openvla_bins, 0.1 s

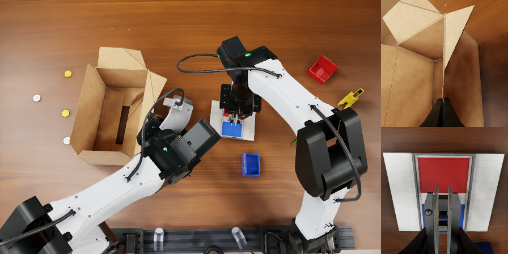R 125 -43 879, 0 34 94, 99 11 -4, 22. L -92 -23 776, -38 -54 75, 77 26 58, 3. Camera 908, 0 -30 -95

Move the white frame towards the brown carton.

129 129 130 128 129 129 24 128 128 128 128 128 128 0
